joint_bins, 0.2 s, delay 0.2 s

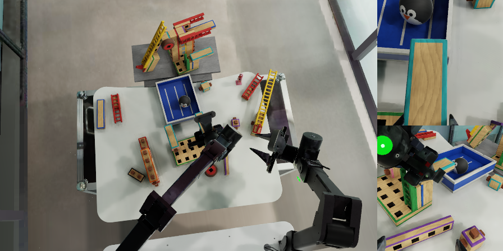R joints -19 99 41 10 -68 -46, 366 -246 156, 51 80 -30, 84 -54 0, 53. L joints -49 150 135 -50 -37 -53, 455 -80 94, 66 14 -74, 21 -98 0, 31. Camera 150 25 1200, 29 -4 -96, -13 -99 0

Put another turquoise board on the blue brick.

128 128 128 128 128 128 145 128 128 125 129 130 127 144
